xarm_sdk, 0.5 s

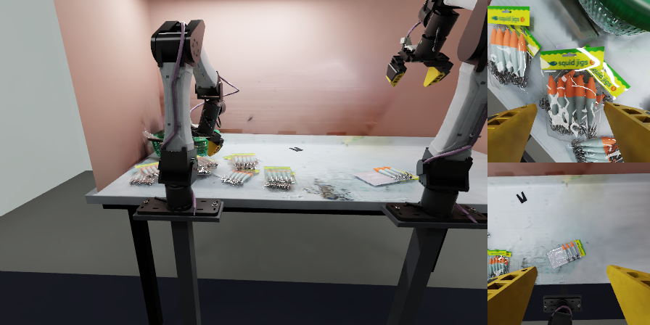R 280 -357 318, 46 -1 -89, 0 -100 2, 94. L 296 325 71, 2 31 -95, 74 -64 -19, 93. Camera -519 126 329, 94 4 -33, 5 -100 0
right.set_servo_cartesian([280.5, -357.3, 317.5, 179.0, -27.3, 0.4])
right.set_gripper_position(850)
left.set_servo_cartesian([295.9, 325.4, 71.4, -168.8, -14.1, 46.3])
left.set_gripper_position(838)

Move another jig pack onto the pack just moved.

right.set_servo_cartesian([280.5, -357.1, 317.6, 179.0, -27.3, 0.4])
left.set_servo_cartesian([294.9, 330.1, 51.9, -171.9, -14.2, 46.7])
left.set_gripper_position(850)
